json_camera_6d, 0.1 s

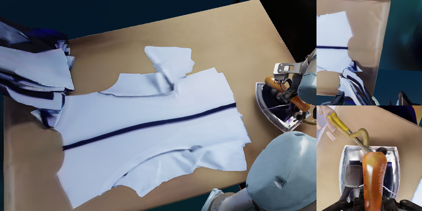R 454 -30 925, 0 40 92, -78 58 -25, 26. L -459 121 525, -15 -8 99, -95 29 -12, 88. Camera 955, 0 -40 -92
{"right": {"position": [0.454, -0.030, 0.925], "rotation": [0.631, 0.710, -0.314, -0.776, 0.579, -0.251], "gripper": 0.026}, "left": {"position": [-0.459, 0.121, 0.525], "rotation": [0.278, 0.953, 0.121, -0.949, 0.292, -0.117], "gripper": 0.088}}

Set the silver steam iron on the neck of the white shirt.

{"right": {"position": [0.429, -0.027, 0.921], "rotation": [0.631, 0.709, -0.315, -0.776, 0.578, -0.253], "gripper": 0.000}, "left": {"position": [-0.459, 0.121, 0.525], "rotation": [0.278, 0.953, 0.121, -0.949, 0.292, -0.117], "gripper": 0.088}}
